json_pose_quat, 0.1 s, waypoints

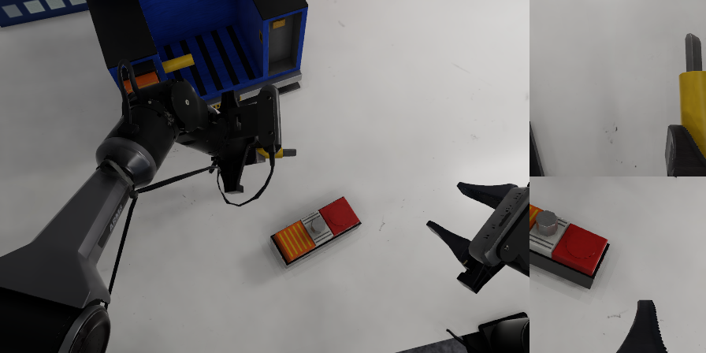R 186 -202 173, 70 32 -63, 57 -78 24, 57. L 360 12 94, 6 -48 -88, -97 19 -17, 16. Camera 91 66 683, 36 -9 -93, -24 -97 0
{"right": {"position": [0.186, -0.202, 0.173], "rotation": [0.023, -0.842, -0.329, -0.427], "gripper": 0.057}, "left": {"position": [0.360, 0.012, 0.094], "rotation": [0.128, 0.600, -0.760, 0.213], "gripper": 0.016}}

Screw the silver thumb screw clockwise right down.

{"right": {"position": [0.191, -0.194, 0.174], "rotation": [-0.013, -0.829, -0.401, -0.389], "gripper": 0.056}, "left": {"position": [0.395, 0.027, 0.133], "rotation": [0.065, 0.612, -0.741, 0.267], "gripper": 0.000}}
